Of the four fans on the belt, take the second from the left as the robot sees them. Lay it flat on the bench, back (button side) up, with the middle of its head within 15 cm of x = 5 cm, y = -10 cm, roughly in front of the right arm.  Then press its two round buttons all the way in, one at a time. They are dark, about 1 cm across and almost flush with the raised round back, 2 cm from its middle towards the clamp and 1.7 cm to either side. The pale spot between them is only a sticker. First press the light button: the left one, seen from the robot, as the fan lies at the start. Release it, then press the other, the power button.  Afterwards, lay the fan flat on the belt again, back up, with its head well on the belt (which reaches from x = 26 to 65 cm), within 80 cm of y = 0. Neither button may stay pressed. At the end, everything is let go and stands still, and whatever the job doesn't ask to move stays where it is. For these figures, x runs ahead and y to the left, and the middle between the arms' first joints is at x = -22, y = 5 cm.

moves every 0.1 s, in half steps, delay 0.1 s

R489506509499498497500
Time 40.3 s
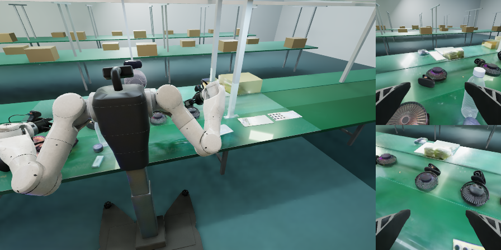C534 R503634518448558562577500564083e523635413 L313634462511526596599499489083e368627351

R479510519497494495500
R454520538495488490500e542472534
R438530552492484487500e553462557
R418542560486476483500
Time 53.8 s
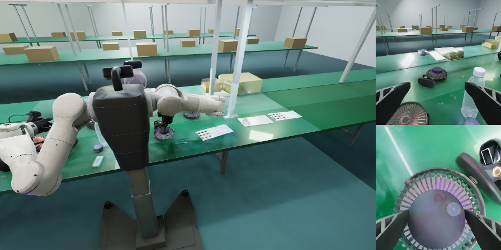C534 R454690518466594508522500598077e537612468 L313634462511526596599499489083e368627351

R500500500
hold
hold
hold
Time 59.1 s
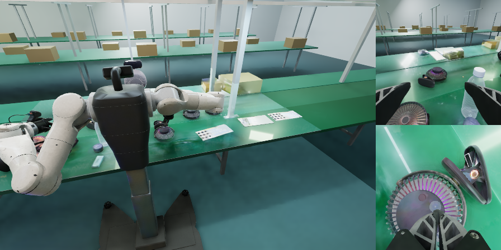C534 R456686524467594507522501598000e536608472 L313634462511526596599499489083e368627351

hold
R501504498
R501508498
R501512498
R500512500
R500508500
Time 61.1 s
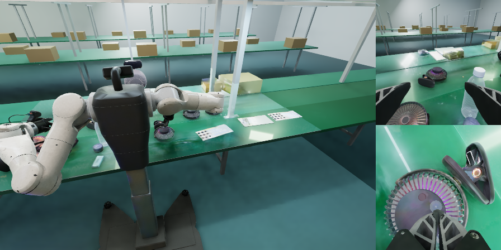C534 R456686523467594506522501598000e536608472 L313634462511526596599499489083e368627351

R502484482502500501540
R502496473500498500540
R503498471500498500540
R500500479502500501540
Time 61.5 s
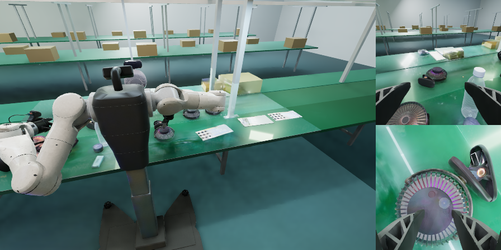C534 R456684519467594506522501598049e538605470 L313634462511526596599499489083e368627351

R500502487502500501526
R499500496500500500510
hold
hold
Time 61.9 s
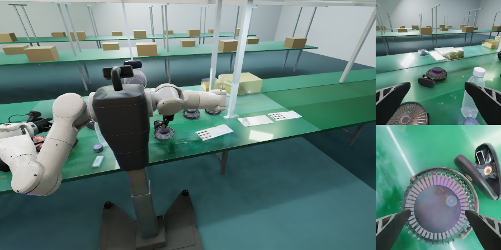C534 R456684517467594507522501598082e539604469 L313634462511526596599499489083e368627351

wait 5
R497506501
R493510502
R494514500
R496516501
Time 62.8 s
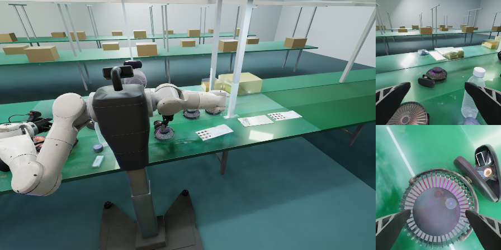C534 R455685518467594507522500598082e538605470 L313634462511526596599499489083e368627351

R497518501
R498518499
R496518499
R496518499
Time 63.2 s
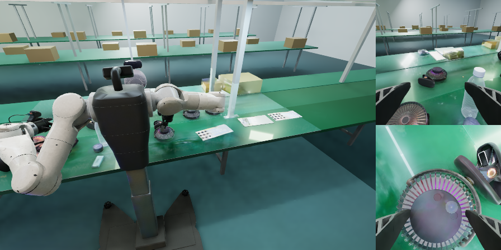C534 R454688518467594507522500598082e537608470 L313634462511526596599499489083e368627351

R498516499
R498512499
R501506498502500501460e501492503
R501504498502500501460e501490503
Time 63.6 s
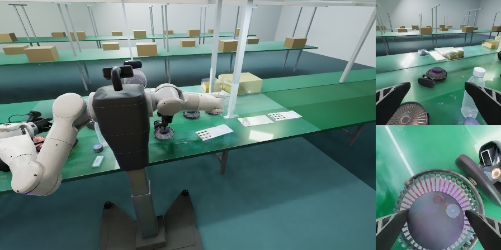C534 R453690518466594507522500598079e536609471 L313634462511526596599499489083e368627351

R503502499500500500460
R503502499500500500460
R503502499500500500460
hold
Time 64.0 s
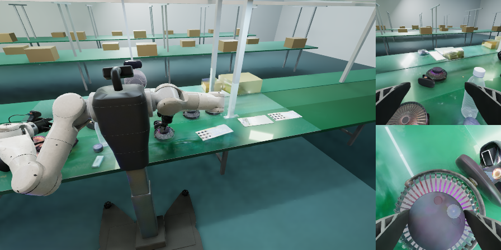C534 R453690518466594508522500598077e537608471 L313634462511526596599499489083e368627351

hold
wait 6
R501488503
R500474506
R483460541
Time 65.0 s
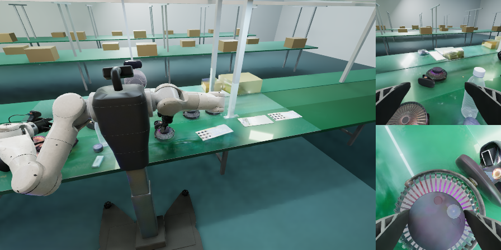C534 R454689518467594507522500598077e536608472 L313634462511526596599499489083e368627351

R468454574
R457466610
R453484623
R450492631500502500490
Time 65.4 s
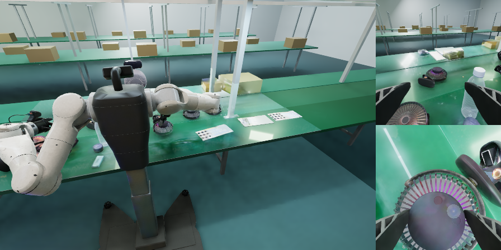C534 R449684532467594507521500598077e529612480 L313634462511526596599499489083e368627351

R452492632
R452490634
R454490632
R458494619
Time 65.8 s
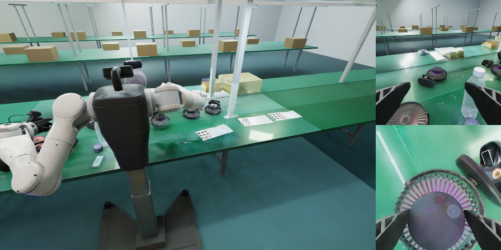C534 R438684561467594506521501598077e509616497 L313634462511526596599499489083e368627351

R462498608
R471514579
R479526559
R490530531
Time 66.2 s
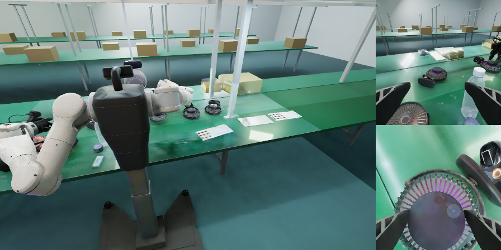C534 R433687576467594507522500598077e492614505 L313634462511526596599499489083e368627351

R494520513
R496508505
R494500500
R494496500
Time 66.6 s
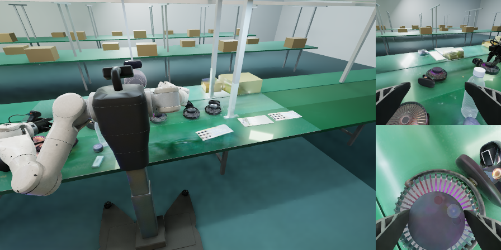C534 R433691579468594507522501597077e486615506 L313634462511526596599499489083e368627351

R494496500
R492496500
R494496500
R494496500
R496496501
R496496501
R497498501
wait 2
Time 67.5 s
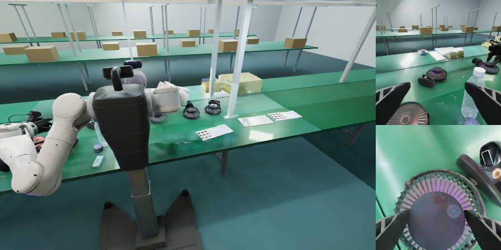C534 R432691579467594507522500598077e486615506 L313634462511526596599499489083e368627351

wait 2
R500502500
hold
R500504500
R500506500
R500508500
R501508498
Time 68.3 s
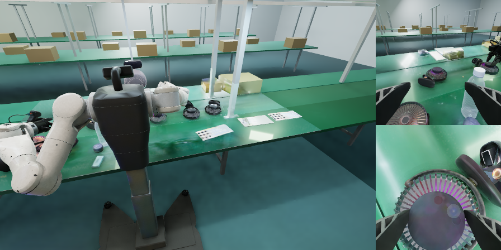C534 R432691579467594507522500598077e486615506 L313634462511526596599499489083e368627351

R501508498
R500500500
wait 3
R502502501500500500514
R502500501500500500507
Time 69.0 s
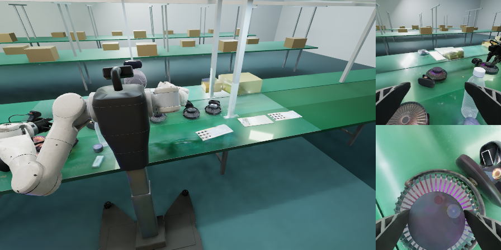C534 R432691579467594507522500598077e486615506 L313634462511526596599499489083e368627351

R500500500500500500506
hold
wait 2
R505488497
R509476497
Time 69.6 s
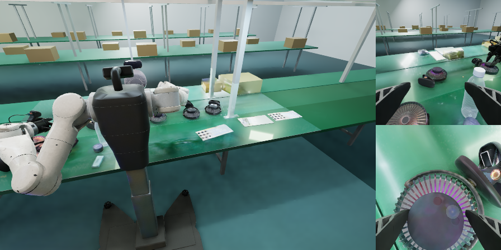C534 R432691579467594507522500598082e487614506 L313634462511526596599499489083e368627351

R525442495
R532416491
R536404480
R536408467
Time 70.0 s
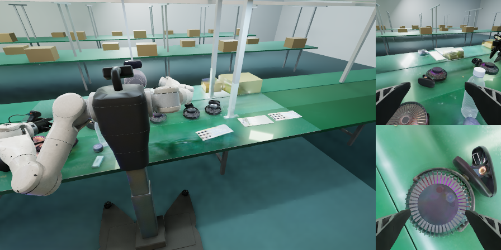C534 R437679577467594507523501597082e495611505 L313634462511526596599499489083e368627351

R530424463
R525440468
R516462476
R511474485
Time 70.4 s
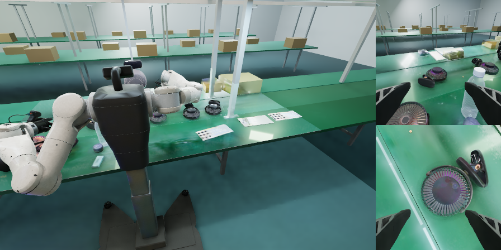C534 R443666570467594507522501598082e507606502 L313634462511526596599499489083e368627351

R504486493
R502492501
hold
hold
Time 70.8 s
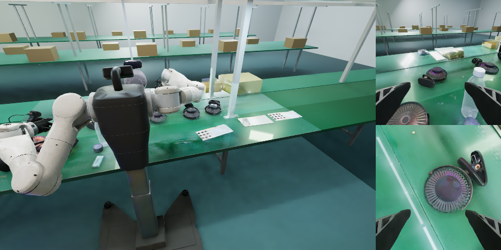C534 R443663569467594507522501598082e509605501 L313634462511526596599499489083e368627351

hold
hold
hold
hold
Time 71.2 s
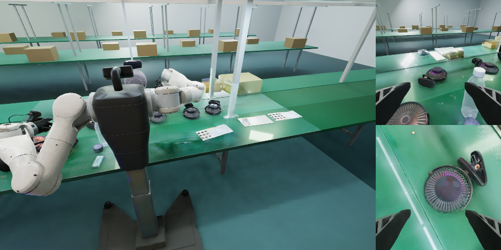C534 R444663569467594507522500598082e509605501 L313634462511526596599499489083e368627351

hold
hold
hold
hold
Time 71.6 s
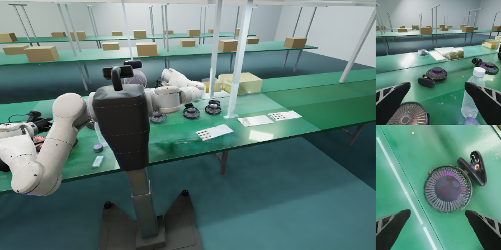C534 R444663569467594507522500598082e509605501 L313634462511526596599499489083e368627351

hold
hold
hold
